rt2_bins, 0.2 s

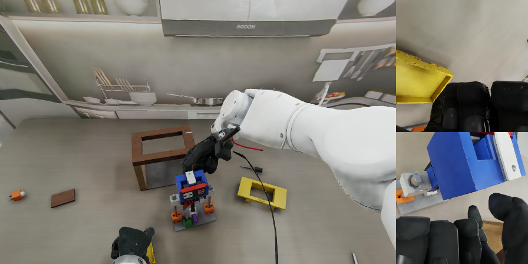R 477 29 165, -66 73 -18, -26 0 97, 17, tips -16 -134 176, -16 -165 175, -15 -132 119, 0 -126 108, 13 -127 98. L 313 159 16, 2 0 -100, 95 32 2, 72, tips -38 109 193, -34 198 191, -9 142 118, 2 139 106, 16 129 87. Camera 96 -6 694, 72 1 -69, 3 -100 1

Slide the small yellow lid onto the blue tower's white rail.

0 128 128 128 128 128 128 204 128 128 128 128 128 128 128 128 128 128 128 128 128 128 128 128 128 136 128 128 128 95 128 128 128 128 128 128 128 128 128 128 128 128 128 128 128
